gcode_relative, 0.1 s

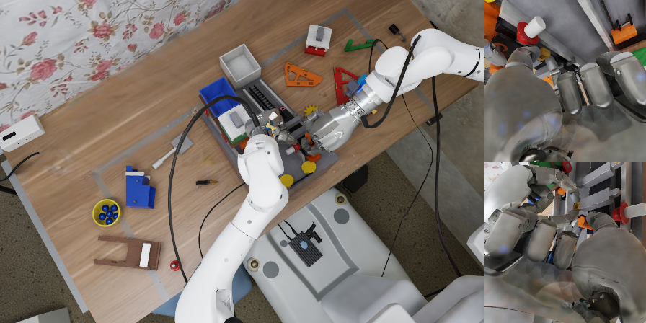R 430 -56 218, 57 21 -80, 19 -97 -12, 10, tips -56 -152 233, -55 -170 234, -29 -143 139, -8 -143 134, 11 -149 126. L 462 -22 188, -41 -24 -88, 91 -6 -41, 12, tips -59 156 217, -60 178 219, -33 153 124, -12 156 120, 8 161 112. Camera 275 271 1205, 20 -14 -97, -58 -81 0

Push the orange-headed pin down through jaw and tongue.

T1 G91 G1 X-1.2 Y-0.1 Z-2.3 A0.2 B0.2 C-0.2 S0.0
T2 G91 G1 X1.1 Y0.3 Z0.3 A0.0 B0.0 C0.0 S0.0
